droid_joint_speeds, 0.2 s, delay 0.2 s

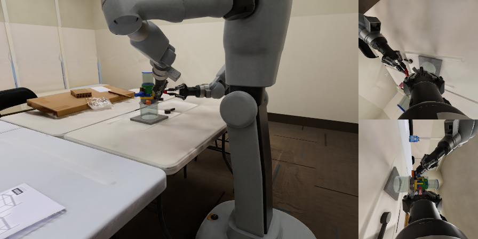R joints -19 34 -79 103 -29 -21 45, 454 -64 150, 75 67 2, -3 0 100, 12. L joints -8 -37 78 -120 50 4 36, 442 15 130, 45 -50 -74, 13 86 -50, 14. Camera -246 975 371, 49 -82 -29, -86 -51 0

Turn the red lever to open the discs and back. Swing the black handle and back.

[0.00, 0.00, 0.00, 0.00, 0.00, 0.00, 0.00, 1.00, 0.01, 0.00, 0.01, 0.01, 0.02, 0.01, -0.01, 0.89]
